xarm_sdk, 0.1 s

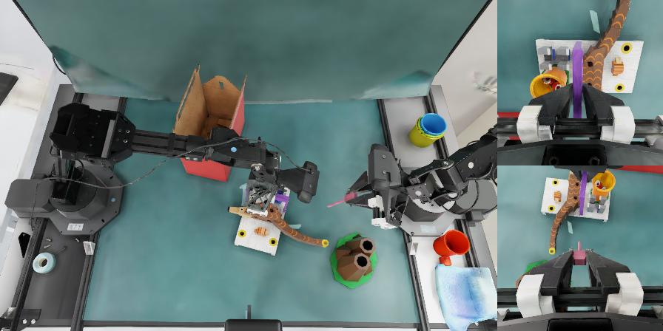R -59 -227 207, 9 61 -79, 99 -13 1, 15. L -20 -39 118, -3 -13 -99, -97 26 -1, 11. Camera -304 -1 906, 42 1 -91, 0 -100 -1
right.set_servo_cartesian([-58.7, -226.8, 207.4, 179.2, -37.9, 83.2])
right.set_gripper_position(196)
left.set_servo_cartesian([-19.8, -39.3, 118.1, -179.7, -7.4, -105.1])
left.set_gripper_position(143)

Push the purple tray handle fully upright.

right.set_servo_cartesian([-58.8, -227.0, 207.6, 179.2, -37.9, 83.3])
right.set_gripper_position(0)
left.set_servo_cartesian([-17.8, -40.1, 117.2, -179.6, -7.8, -105.1])
left.set_gripper_position(307)
